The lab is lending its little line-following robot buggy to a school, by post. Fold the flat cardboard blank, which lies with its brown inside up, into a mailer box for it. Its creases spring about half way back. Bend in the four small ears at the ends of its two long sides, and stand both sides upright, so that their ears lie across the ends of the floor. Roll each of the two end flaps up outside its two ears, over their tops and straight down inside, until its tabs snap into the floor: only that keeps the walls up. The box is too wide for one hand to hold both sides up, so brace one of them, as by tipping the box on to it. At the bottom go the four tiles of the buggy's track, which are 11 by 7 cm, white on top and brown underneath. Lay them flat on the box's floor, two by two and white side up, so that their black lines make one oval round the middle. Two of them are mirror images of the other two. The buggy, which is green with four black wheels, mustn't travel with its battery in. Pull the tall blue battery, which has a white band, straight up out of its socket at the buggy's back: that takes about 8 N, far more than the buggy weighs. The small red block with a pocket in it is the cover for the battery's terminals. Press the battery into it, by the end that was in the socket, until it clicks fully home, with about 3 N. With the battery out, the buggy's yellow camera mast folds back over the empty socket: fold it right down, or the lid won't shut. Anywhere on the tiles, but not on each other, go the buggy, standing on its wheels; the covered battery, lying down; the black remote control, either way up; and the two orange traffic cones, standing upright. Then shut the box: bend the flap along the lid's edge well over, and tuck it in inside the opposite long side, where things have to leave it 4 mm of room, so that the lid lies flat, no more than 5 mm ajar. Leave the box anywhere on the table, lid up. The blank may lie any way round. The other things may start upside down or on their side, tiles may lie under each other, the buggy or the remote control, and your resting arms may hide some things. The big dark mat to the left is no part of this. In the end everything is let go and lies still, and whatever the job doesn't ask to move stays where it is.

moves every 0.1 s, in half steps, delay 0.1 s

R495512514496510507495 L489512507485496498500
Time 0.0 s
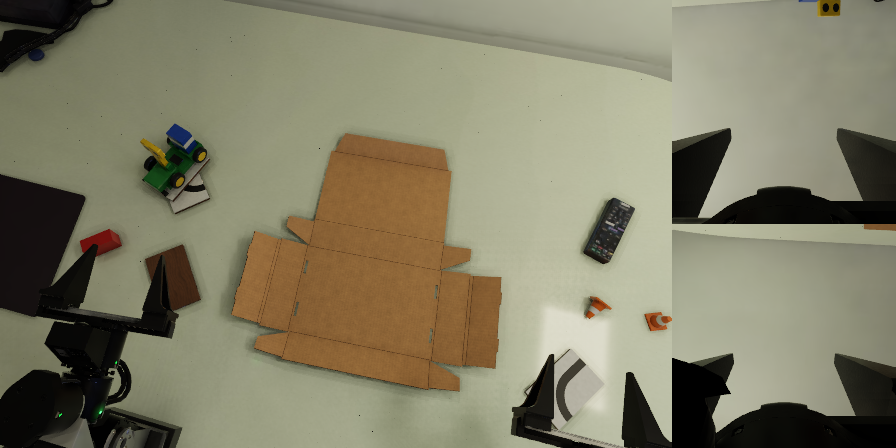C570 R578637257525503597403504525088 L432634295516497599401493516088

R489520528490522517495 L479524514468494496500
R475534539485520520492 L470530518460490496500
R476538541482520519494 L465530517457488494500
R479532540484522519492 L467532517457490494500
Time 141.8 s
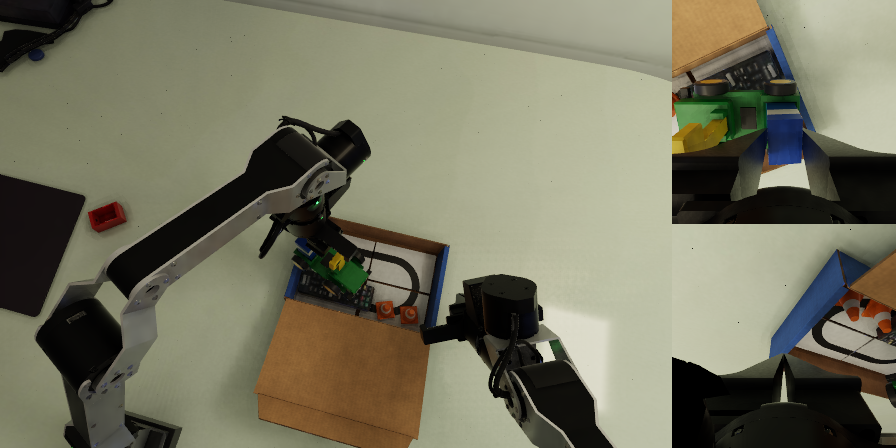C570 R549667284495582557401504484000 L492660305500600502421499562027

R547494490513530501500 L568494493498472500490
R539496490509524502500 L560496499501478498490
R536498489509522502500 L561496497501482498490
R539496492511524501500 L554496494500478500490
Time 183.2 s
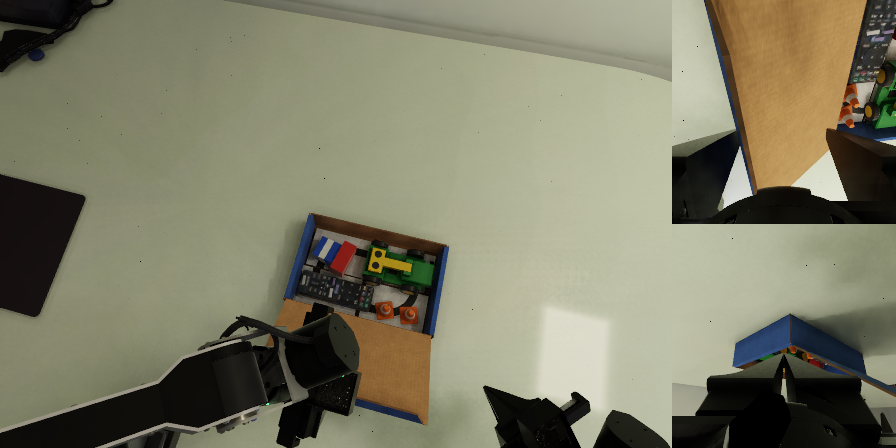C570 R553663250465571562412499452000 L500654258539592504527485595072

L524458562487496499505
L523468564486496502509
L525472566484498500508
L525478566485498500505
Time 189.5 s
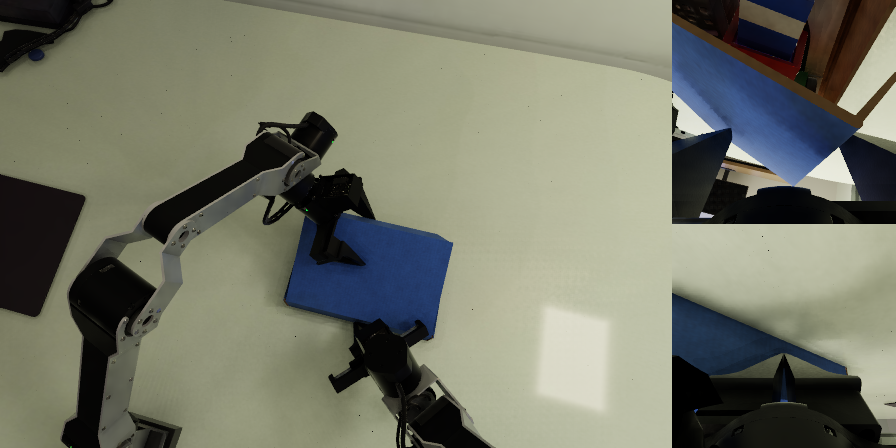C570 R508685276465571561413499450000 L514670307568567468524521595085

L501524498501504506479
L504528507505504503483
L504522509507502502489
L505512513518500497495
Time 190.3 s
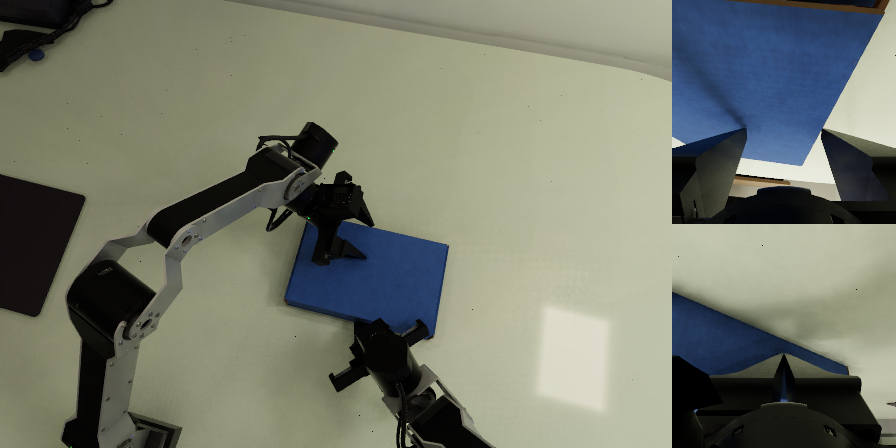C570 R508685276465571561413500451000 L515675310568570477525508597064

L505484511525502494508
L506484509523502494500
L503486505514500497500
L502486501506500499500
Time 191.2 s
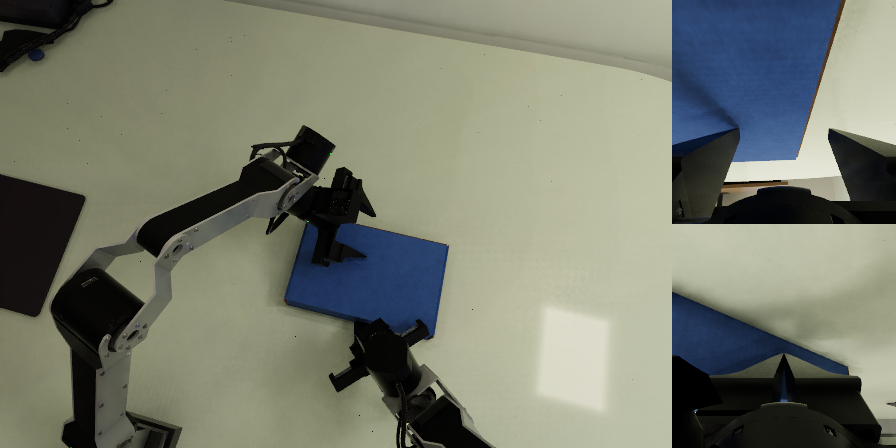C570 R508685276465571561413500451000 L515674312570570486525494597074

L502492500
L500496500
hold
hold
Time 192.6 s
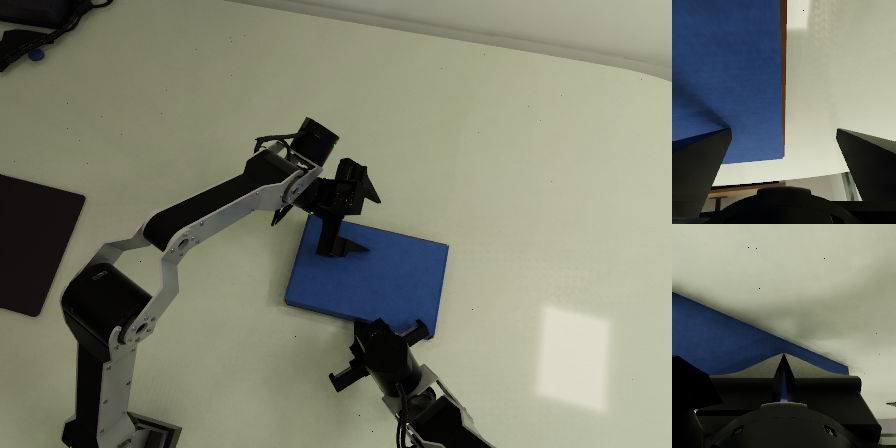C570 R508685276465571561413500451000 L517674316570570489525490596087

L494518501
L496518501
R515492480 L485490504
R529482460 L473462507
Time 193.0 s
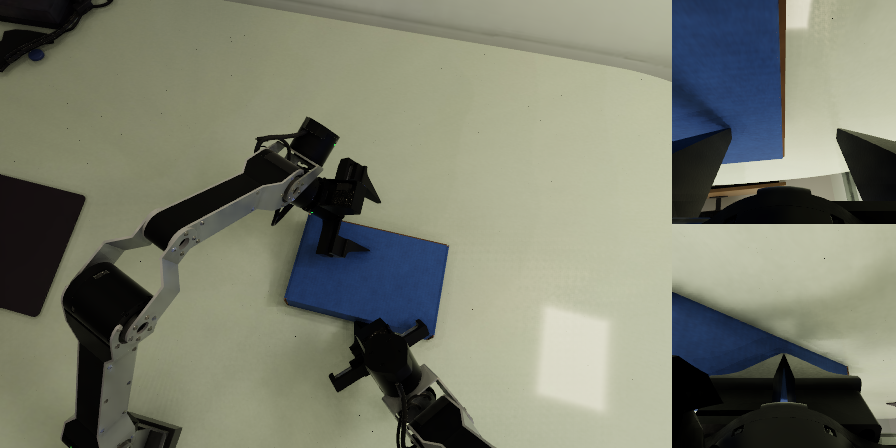C570 R509685276465571562413500451000 L517674316570570488525491596087

R541478444 L468436512
R530490455 L483438515
R536488464498500499540 L470446510505498497500
R546484463498498499540 L447458501
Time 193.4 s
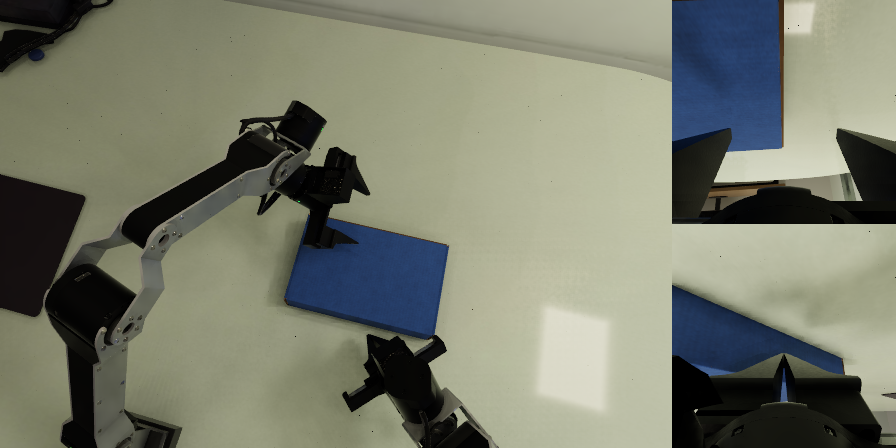C570 R514680270465569563413500451005 L511667318569572488525492597087

R556476461498500499530 L428458500
R540486469498500499510 L449466503
R539484474 L449470501
R548482471 L439474497
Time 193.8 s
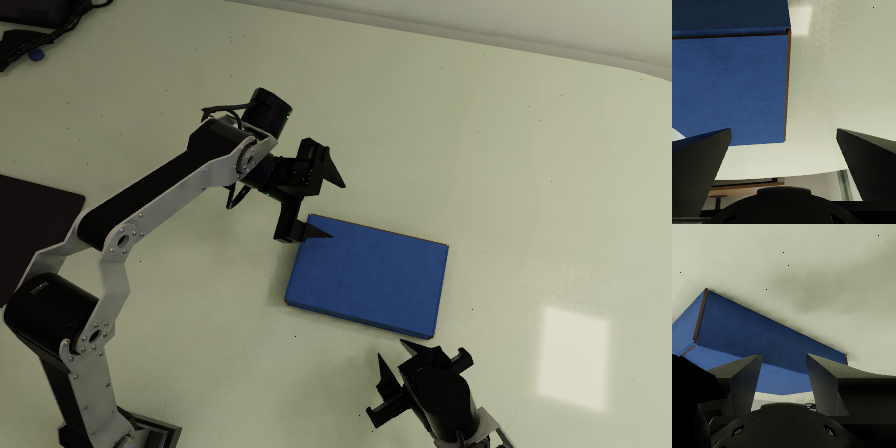C570 R522676265465570563413500451039 L501662318569572489525492597087

R554476470 L429472498
R539484476 L445476502
R532488479 L457478501
R530490480 L462480497
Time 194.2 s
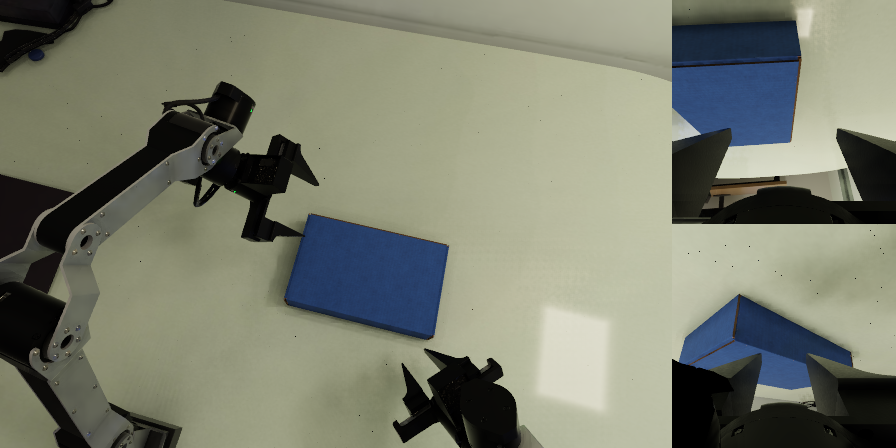C570 R530671261465570563413500451039 L490659318569572488525492597087

R528490480 L462482497
R523492484 L469482500
R519496485 L475486500
R515500488 L481486499
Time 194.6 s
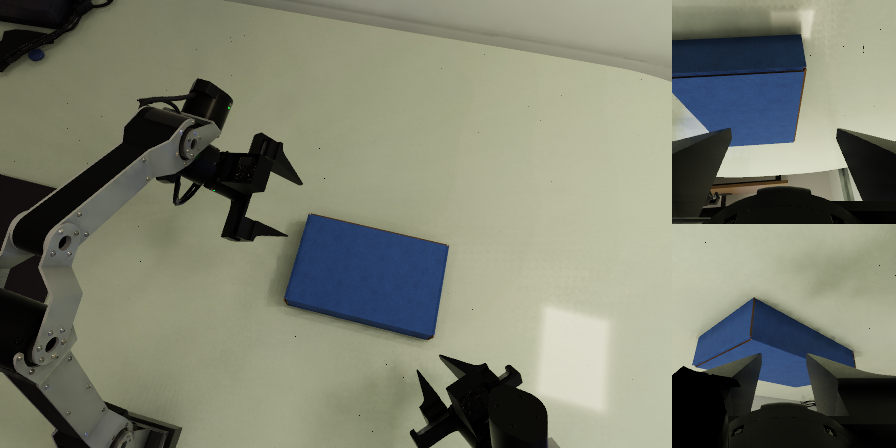C570 R535669258465570563413500451039 L483657318569572488525492597087

R514500488 L484488500
R512500489 L485488500
R512500489 L485488500
R512500489 L484488500
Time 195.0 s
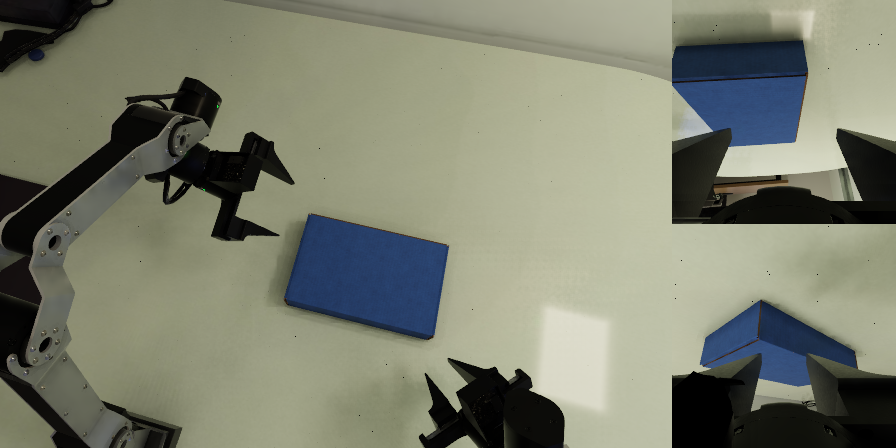C570 R538668257465570562413500451039 L480656318569572488525492597087

R508502492 L487488499
R502502493 L494490500
R500504494 L500492500
R500506494 L500494500
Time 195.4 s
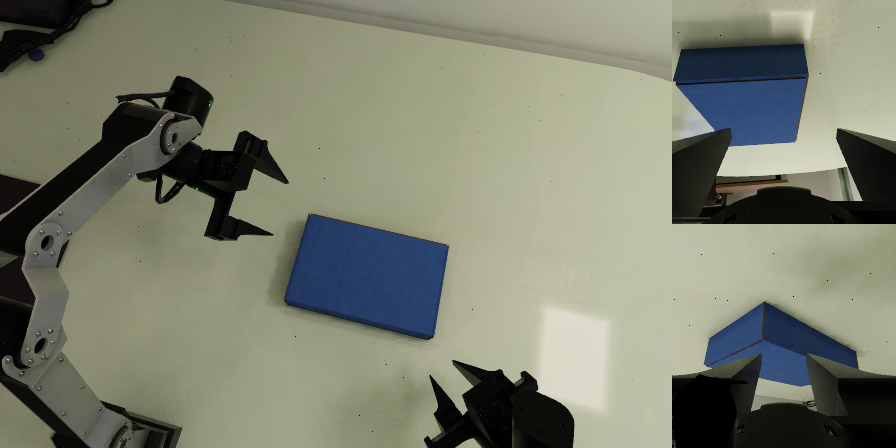C570 R539667257465570562413500451039 L478655318569572488524492597087

R500506494 L500494500
R499506494 L500494500
R499504496
hold
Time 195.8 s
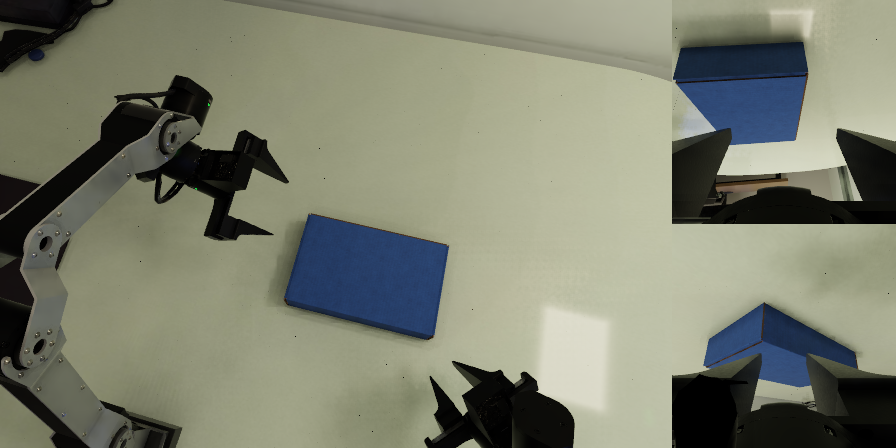C570 R539667256465570562413500451039 L478655318569571489524492597087

hold
hold
hold
hold
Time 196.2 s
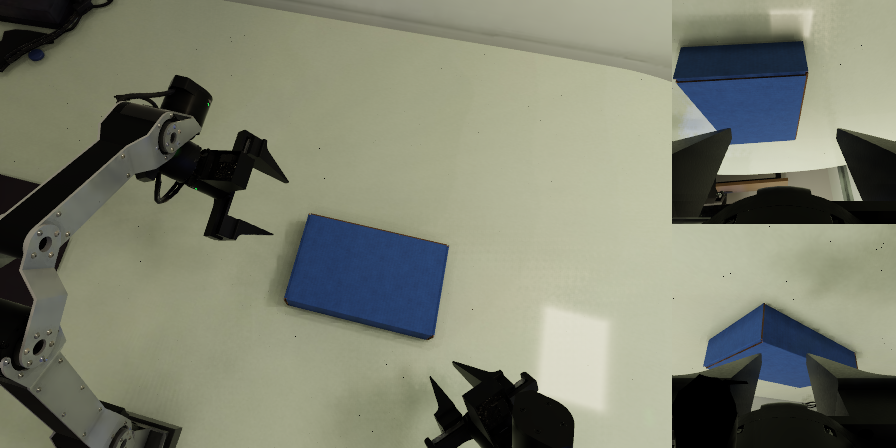C570 R539667256465570562413500451039 L478654317569571489524492597087

hold
hold
hold
hold
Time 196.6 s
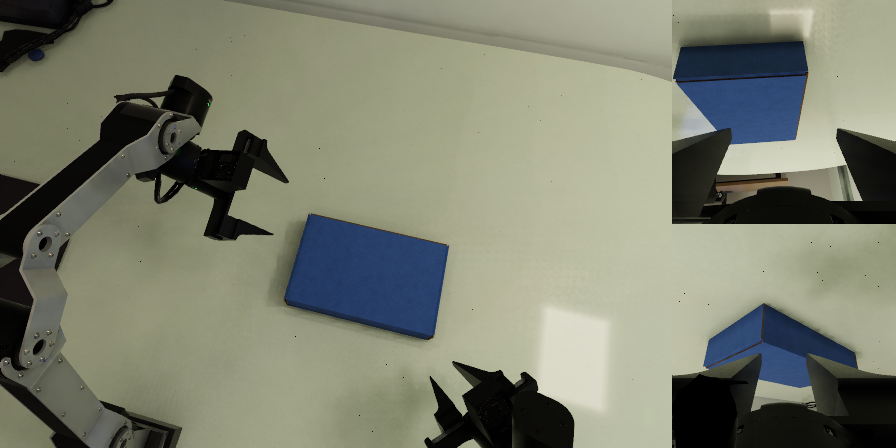C570 R539667256465570562413500451039 L478654317569571489524492597087

hold
hold
hold
hold
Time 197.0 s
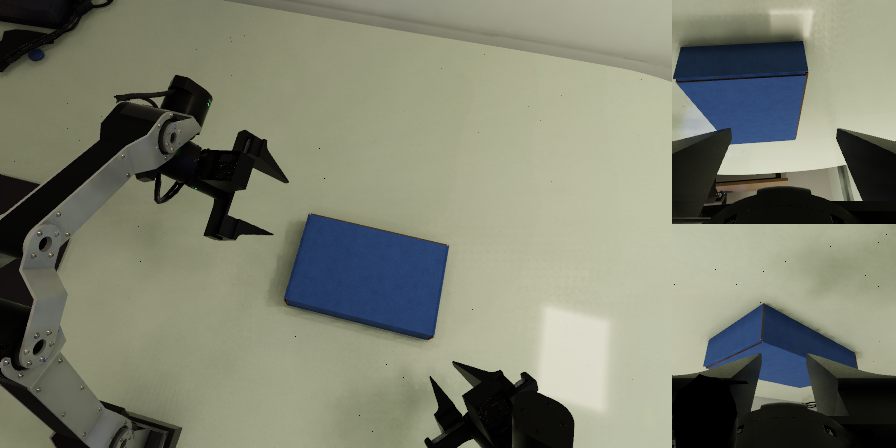C570 R539667256465570562413500451039 L478654317569571489524492597087

done
